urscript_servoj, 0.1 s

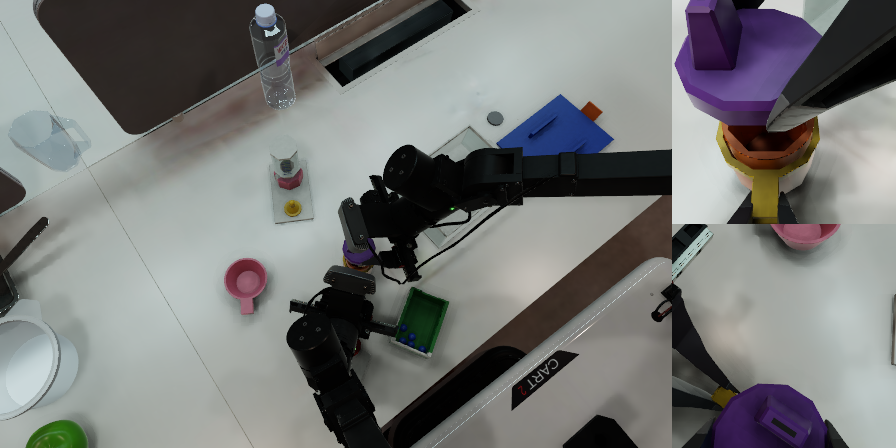R joints 44 125 104 -31 -15 -23, 370 127 91, 21 60 -77, 95 -31 1, 52. L joints -7 93 26 32 36 25, 339 163 36, 57 -66 -49, -76 -66 0, 12. Camera 206 291 772, 30 -21 -93, -57 -82 0
servoj([0.7722, 2.1825, 1.8189, -0.5400, -0.2608, -0.4015]) # right
rq_move(106) # right
servoj([-0.1169, 1.6193, 0.4536, 0.5670, 0.6315, 0.4307]) # left
rq_move(222) # left

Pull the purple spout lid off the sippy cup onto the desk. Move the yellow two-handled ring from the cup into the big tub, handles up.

servoj([0.7736, 2.1814, 1.8265, -0.5499, -0.2714, -0.4041]) # right
rq_move(144) # right
servoj([-0.1169, 1.6178, 0.4540, 0.5638, 0.6302, 0.4307]) # left
rq_move(255) # left
